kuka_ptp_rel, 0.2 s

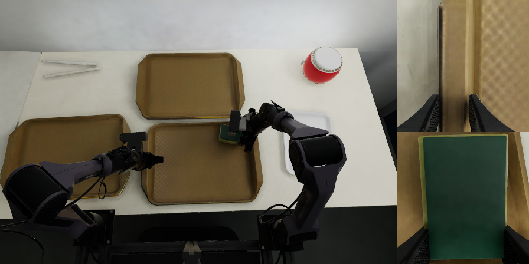R joints 3 115 -60 25 38 -91, 335 -188 30, 5 24 -97, 99 -14 1, 56. L joints -39 92 -30 21 18 -60, 221 165 38, 26 -7 -96, 7 -99 10, 27. Camera -12 -13 942, 36 -1 -93, 3 -100 2

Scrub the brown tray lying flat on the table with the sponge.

R: PTP_REL {A1 0.49, A2 -0.92, A3 3.87, A4 1.64, A5 -2.35, A6 -1.91}
R: GRIP(15.0)
L: PTP_REL {A1 0.16, A2 0.39, A3 0.04, A4 -0.52, A5 -0.06, A6 0.51}
L: GRIP(0.0)
